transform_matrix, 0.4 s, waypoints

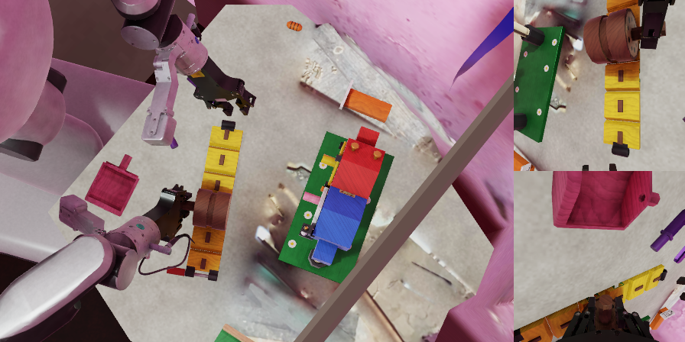R 290 -71 43, 20 51 -84, -11 86 50, 25. L 324 113 51, 54 -18 -82, -84 -16 -52, 26. Camera 459 -202 1343, -5 17 -98, 96 29 0
right matrix: -0.974 -0.109 0.199 0.290 0.007 0.861 0.509 -0.071 -0.227 0.497 -0.837 0.043; gripper: 0.025
left matrix: 0.040 -0.841 0.539 0.324 -0.971 -0.160 -0.179 0.113 0.237 -0.516 -0.823 0.051; gripper: 0.026

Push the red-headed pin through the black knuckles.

right matrix: -0.974 -0.111 0.197 0.287 -0.004 0.880 0.474 -0.091 -0.226 0.461 -0.858 0.063; gripper: 0.026
left matrix: 0.040 -0.841 0.539 0.324 -0.971 -0.160 -0.179 0.112 0.237 -0.517 -0.823 0.051
